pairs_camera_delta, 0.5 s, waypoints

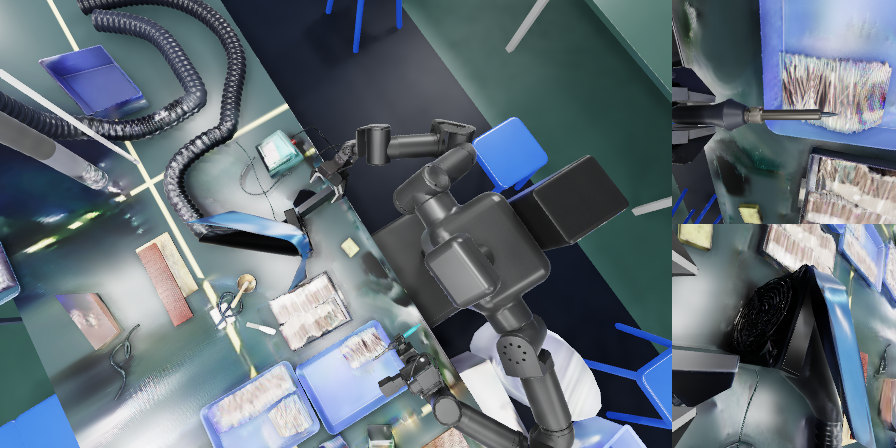R -52 -109 1383, -51 65 56, -71 -69 15, 101. L 216 393 1304, -17 -26 95, -55 -78 -31, 21. Camera 1505, 0 -19 -98

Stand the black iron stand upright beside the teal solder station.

R: position x=+24 y=-20 z=+30 rotation rx=+3.3 ry=+3.5 rz=+5.0 grip=-1 | L: position x=+0 y=+0 z=+0 grip=-21
